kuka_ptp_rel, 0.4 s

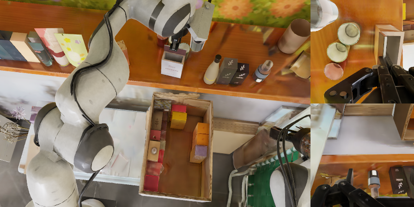R joints -3 -64 -7 -161 -4 127 -8, 348 -359 534, 49 1 -87, 1 100 1, 88. L joints -3 27 -29 -71 15 98 -114, 638 29 514, 5 0 -100, -99 14 -5, 4. Camera 68 37 1350, 37 4 -93, 12 -99 0

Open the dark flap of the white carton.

L: PTP_REL {A1 -0.28, A2 0.16, A3 0.12, A4 0.36, A5 0.22, A6 -0.30, A7 0.08}
L: GRIP(0.1)
